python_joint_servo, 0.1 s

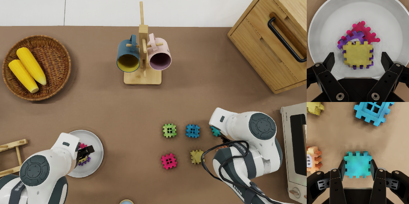R joints -3 9 15 -134 -2 144 -92, 502 -271 21, 0 2 -100, 96 29 1, 51. L joints 13 -8 -31 -152 -6 146 -35, 405 295 37, 0 3 -100, 42 -91 -2, 87. Camera 487 4 911, 15 -1 -99, -2 -100 1
right.servo_j([-0.057, 0.163, 0.256, -2.342, -0.039, 2.506, -1.602])
right.gripper.move(0.051)
left.servo_j([0.231, -0.142, -0.532, -2.659, -0.110, 2.541, -0.607])
left.gripper.move(0.087)

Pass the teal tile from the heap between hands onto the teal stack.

right.gripper.move(0.076)
left.servo_j([0.233, -0.139, -0.532, -2.651, -0.108, 2.527, -0.606])
left.gripper.move(0.047)
